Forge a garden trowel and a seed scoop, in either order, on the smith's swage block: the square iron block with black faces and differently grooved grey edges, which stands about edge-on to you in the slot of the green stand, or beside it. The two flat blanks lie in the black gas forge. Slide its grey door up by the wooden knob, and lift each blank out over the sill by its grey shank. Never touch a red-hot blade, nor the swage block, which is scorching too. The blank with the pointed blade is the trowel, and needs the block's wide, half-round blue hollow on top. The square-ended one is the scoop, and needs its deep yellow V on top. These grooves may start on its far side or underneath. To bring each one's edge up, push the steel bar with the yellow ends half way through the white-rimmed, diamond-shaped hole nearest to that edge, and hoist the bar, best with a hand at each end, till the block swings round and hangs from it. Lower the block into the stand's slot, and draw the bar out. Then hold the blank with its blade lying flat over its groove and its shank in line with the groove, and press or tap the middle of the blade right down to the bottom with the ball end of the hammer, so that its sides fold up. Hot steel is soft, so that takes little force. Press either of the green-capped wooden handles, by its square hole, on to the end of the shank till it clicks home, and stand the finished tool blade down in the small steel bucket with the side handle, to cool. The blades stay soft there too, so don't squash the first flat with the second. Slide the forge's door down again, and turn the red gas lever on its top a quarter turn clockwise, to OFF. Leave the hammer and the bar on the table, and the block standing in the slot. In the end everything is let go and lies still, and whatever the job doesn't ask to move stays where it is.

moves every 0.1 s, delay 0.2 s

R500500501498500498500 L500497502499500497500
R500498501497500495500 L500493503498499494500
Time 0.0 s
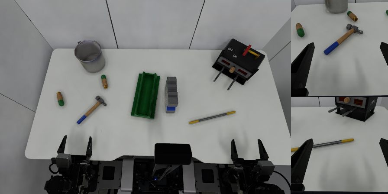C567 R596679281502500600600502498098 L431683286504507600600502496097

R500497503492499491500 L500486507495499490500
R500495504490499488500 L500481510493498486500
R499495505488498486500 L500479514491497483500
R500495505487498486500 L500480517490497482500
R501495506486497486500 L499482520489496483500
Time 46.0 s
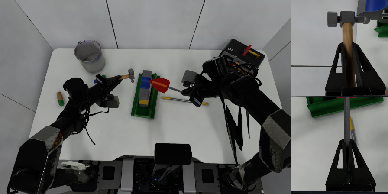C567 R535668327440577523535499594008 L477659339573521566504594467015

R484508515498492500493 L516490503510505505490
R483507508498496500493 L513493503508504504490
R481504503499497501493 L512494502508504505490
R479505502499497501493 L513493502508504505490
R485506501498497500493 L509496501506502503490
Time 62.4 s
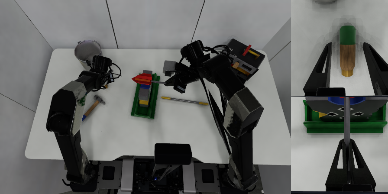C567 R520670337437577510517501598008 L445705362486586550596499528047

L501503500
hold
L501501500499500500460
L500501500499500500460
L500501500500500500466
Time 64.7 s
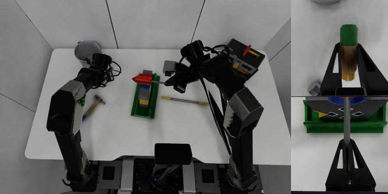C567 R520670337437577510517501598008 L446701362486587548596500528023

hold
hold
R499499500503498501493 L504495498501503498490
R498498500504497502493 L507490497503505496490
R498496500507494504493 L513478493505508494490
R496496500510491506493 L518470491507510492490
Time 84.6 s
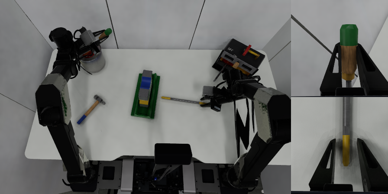C567 R566707330443582509518501598033 L458653389576511564550553431023

R500501499500500500467 L495527501
R500501499500500500467 L495527501
R500498499500500500480 L496521501
R500495499500500500491 L497516501
R500490500500500500491 L498511501
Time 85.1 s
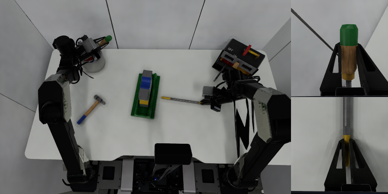C567 R566708330443582509518501598010 L457663389576511564550552431023

R500488499500500500491 L499507501
R499487502 L499505500
R499486502 L499504500
R499489502 L499504501
R499489503 L499504501
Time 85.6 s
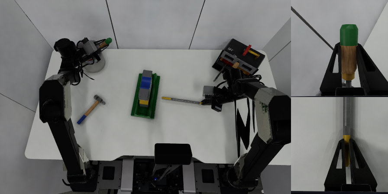C567 R567706329444583508518503598010 L456666389576511564550553431023

R499488502 L499504501
R499487502 L499504501
R499489502 L499504501
R499492503 L499504501
R499494502 L499503501
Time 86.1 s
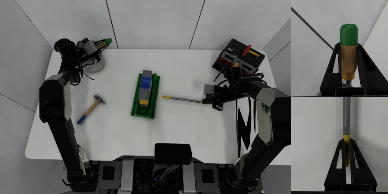C567 R567703329444583508518503598010 L456666389576511564550553431023

R499495502 L499502501
R499495502
R499495502
R499496501
R499497500
hold
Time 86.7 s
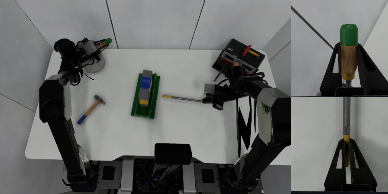C567 R567702329444583509518502598010 L456666389576511564550553431023

hold
hold
hold
R497493496503500500491 L501500500500500500531
R494487492506500500491 L501500500500500500531
R487478486509499500491 L500500499500501500526
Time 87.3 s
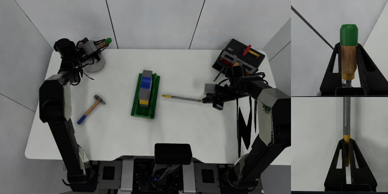C567 R566701329444582510518501598010 L456666390576511564550553431025

R483476483510499499491 L500500499500501500507
R485480486509499499491
R484486491507499500491 L495499494
R483492495504499500491 L491498491
R485495496503498499491 L490498492
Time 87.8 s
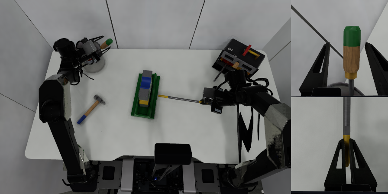C567 R561691324444580521518487597010 L455666389576511564550553431053

R491498498 L491495491
R495500499 L493497491499499500500
R497501500 L492497492
R498502500 L494497493
R498502500 L494498493
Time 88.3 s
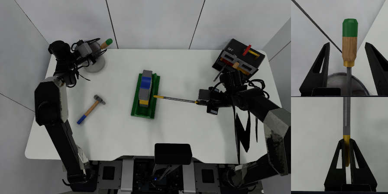C567 R556689323444580523517484597010 L451666386576511564550552431053

R498502500 L495499493499500499500
R498502500 L495498493
R498502500 L496499494
L498498497
hold
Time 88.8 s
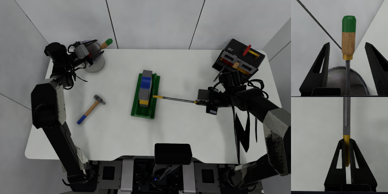C567 R555689323444580523517483597010 L448665383575512565551552431053

hold
hold
hold
L499501493495497497500
L498502488490494494500
L501503486487492493500
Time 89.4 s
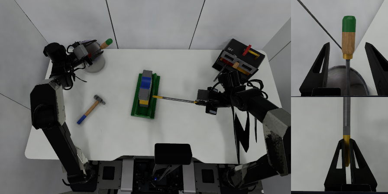C567 R555689323445580524517483597010 L448665383575512565552550431053

L506503487486491492500
L509504488485491491500
L512506487484492491500
L511506487484491492500
L510505488485491492500
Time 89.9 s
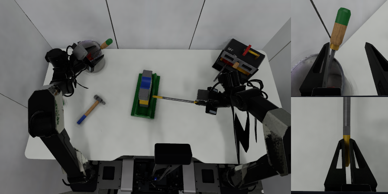C567 R555689323445580524517483597010 L449667377567519572568525431053

L511505487485491491500
L510506487485491491500
L511506487485492491500
L510505488484491491500
L510506488484491492500
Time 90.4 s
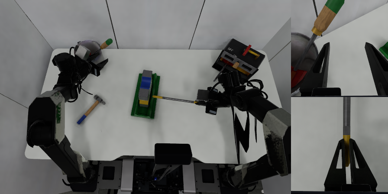C567 R555689323445580524517483597010 L452671372558530576580495441053

L511505488485492492500
L511505488485492492500
L510506488485491492500
L510505489485491491500
L510504489485491491500
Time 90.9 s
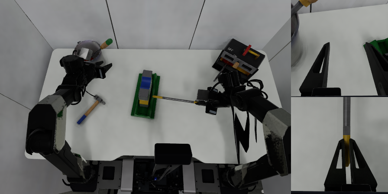C567 R555689323445580524517483597010 L456675366551544574586468460053

L509504489485491492500
L510504489485491492500
L510505489485491491486
L510506489485492491486
L509506489485492492491
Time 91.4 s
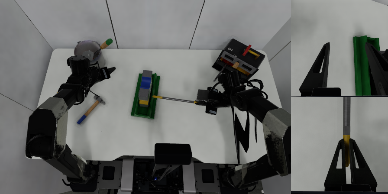C567 R555689323445580524517483597010 L460678361546557568584446488050

L509506489485491492500
L510506489485491492500
L510506489485491492500
L509506490485491492500
L509507490484491492500
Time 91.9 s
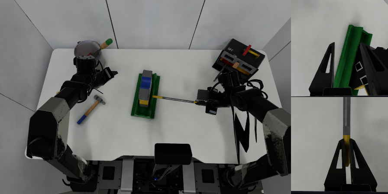C567 R555689323445580524517483597010 L464681355546567558574435517039

L509507489484491492500
L510509489484492492500
L510509489484492491500
L510509490484491491500
L510509489484491491500
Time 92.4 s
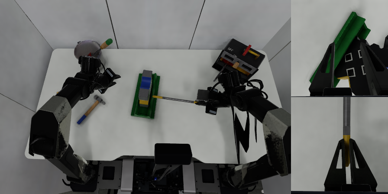C567 R555689323445580524517483597010 L468683349547575547558434547039

L510508489484492491500
L510508489484492492500
L509509489484491492500
L510509489484492492500
L508508490486493493500
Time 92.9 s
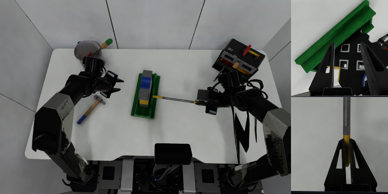C567 R555689323445580524517483597010 L472687344553578534538443573039

L506507493490495495500
L505505494492496496500
L505505494491496496500
L505506493491496496500
L504506495492496496500
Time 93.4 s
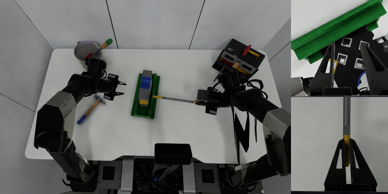C567 R555689323445580524517483597010 L475689340558577525523454586039

L504505495494497497500
L504505495494497497500
L503504497496498498500
L502503499
L501502499
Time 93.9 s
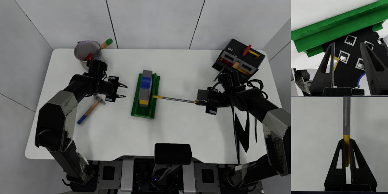C567 R555689323445580524517483597010 L477690337561576520515463592039

L501502499
L501502499
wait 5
R498500501 L501501500
R496500501 L501501500499500500500
R494500501
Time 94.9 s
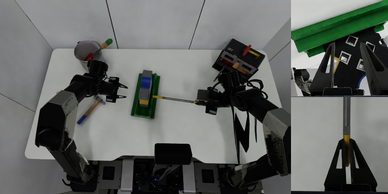C567 R555689323445580524517483597010 L477691337561576520515464592039

R492500501
R494500501
R494499502
R494499502
R494498502
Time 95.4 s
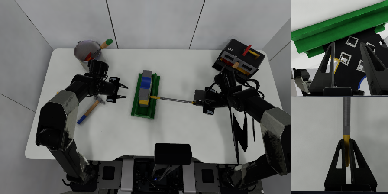C567 R552690323445580523517484597010 L477691337561577519515465592039

R494498502
R493498503
R494498503
R494498503
R494498502
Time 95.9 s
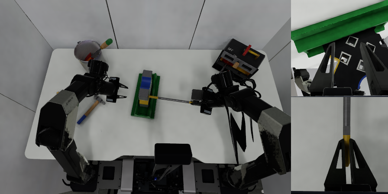C567 R550690324445580523517484597010 L477691337561577519515465592039

R496498501
R498498501
R499499501
hold
R499498501
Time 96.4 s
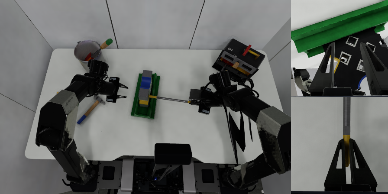C567 R548690324445580523517484597010 L477691337561577519515465592039

hold
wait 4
R494500501
R487500502
R474500504
R465500505
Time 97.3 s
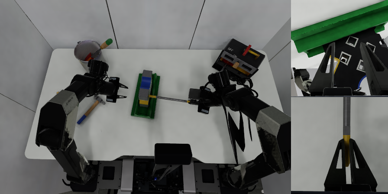C567 R547690325445580523517484597010 L477691337561577519515465592039

R472500504
R472499504
R468499505
R467499504
R468500504
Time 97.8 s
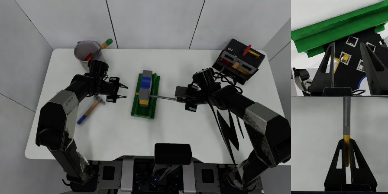C567 R534690327445580524518484597010 L477691337561577519515465592039

R466500506
R472499504
R482500502
R494500501 L500500500500500500461
R498499501 L500500500500500500461
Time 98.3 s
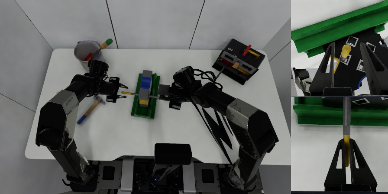C567 R519690329445580523517484597010 L477691337561577519515465592039

L500500500500500500476
L500500500500500500490
L500500500500500500490
L500500500500500500490
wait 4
R500496501 L500497500
R500494501 L500494501
R500490503 L501490504
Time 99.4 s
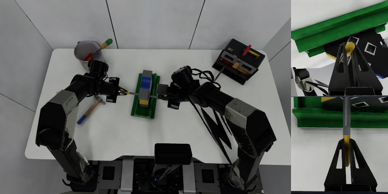C567 R518690330445580523517484597010 L477691337561577519515466593010

R501487505 L501487506
R501481508 L501482508
R501474511502500502491 L502476511503500499490
R501469513503501503491 L503470513504501499490
R501468513503501503491 L503468513504501499490
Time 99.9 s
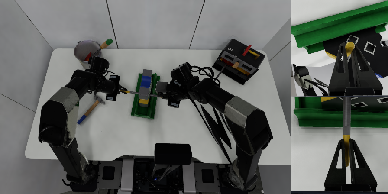C567 R518687331447582520517486598010 L478689338560579515516470594010

R501467513503500503491 L503469513504500498490
R500468513503500503491 L503470512504500498490
R499473510503500503491 L502474510504500498490
R499477508503500503491 L502479508504500498490
R499483505503500503491 L502484505504501498490
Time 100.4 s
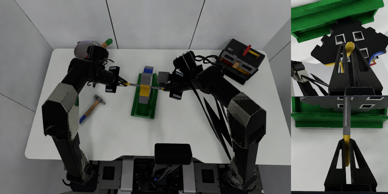C567 R519677336447582521517486598010 L479679342560579515515470594010

R499484503504500504491 L502485504505501498490
R499483503505500504491 L502484504506500498490
R499483503505500504491 L502484504506500498490
R499483503505500504491 L502484504506501498490
R499483503505500504491 L502485503506501497490
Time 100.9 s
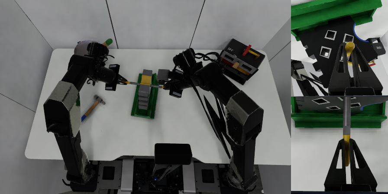C567 R519677336447583519517488598010 L478678343559579514515472595010

R499485500503500503491 L502488501504501497490
R499490500 L501492499
R498494501 L501495500
R499496501 L501497501
R499497501 L501498501
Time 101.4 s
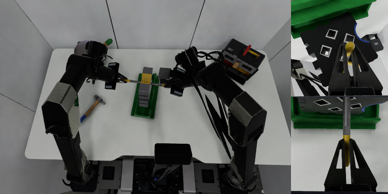C567 R520674337446581522517485597010 L479675344561578517515468594010

R499498501
hold
hold
hold
hold
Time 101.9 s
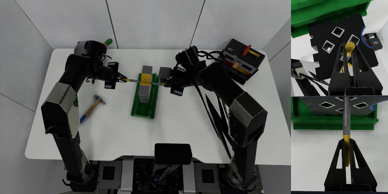C567 R520673337445580523517484597010 L479674344561577517515467593010

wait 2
L499500500
R499500500
R499501500500499501491 L499501500501500500490
R499502499 L499502500
R499508499 L499507500
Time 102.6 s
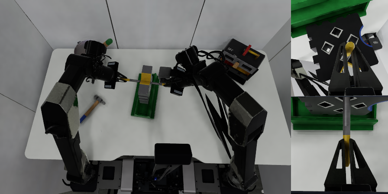C567 R519672338445580523517484597010 L478674344561577518515467593010

R500511498 L500511500
R500513498 L500513499
R501512498 L500512499
R501510497 L500510499
R501506498 L500506499
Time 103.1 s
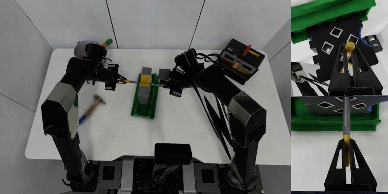C567 R519677338444580523517484597010 L478679345561577518514467593010

R501506498 L500505499
R501506498 L500506499
R501507498 L500506499
R501506498 L500505499
R501505498 L500505498
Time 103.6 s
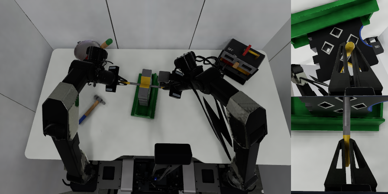C567 R519680338444579523517484597010 L478682345561577518515466593010

R501504498 L500504498
R501504497 L500503498
R501504497 L500503498
R501503498 L500503498
R501503497 L500503498
